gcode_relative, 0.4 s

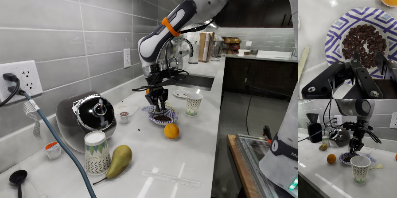R 472 -177 61, -31 20 -93, 58 81 -2, 33. Camera 360 492 404, 23 -89 -40, -96 -26 2

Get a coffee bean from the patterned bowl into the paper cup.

G91 G1 X2.6 Y10.0 Z-2.1 A0.7 B0.9 C0.9 S33.5
